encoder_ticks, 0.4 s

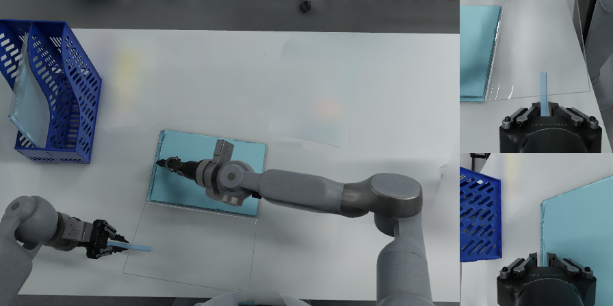R joints -13 79 -68 82 138 5 23, 438 250 22, 30 71 -63, -8 -64 -76, 17. L joints 137 -20 -70 -117 -8 -1 66, 204 317 66, -5 -48 -88, -99 10 0, 15. Camera 94 48 1249, 30 1 -96, 3 -100 0
1901,2942,1279,2984,3617,2102,2310,17,3604,1815,1250,721,1956,2036,2796,15

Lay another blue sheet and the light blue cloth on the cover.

1909,2894,1305,3059,3619,2102,2336,20,3604,1815,1250,721,1956,2036,2796,0
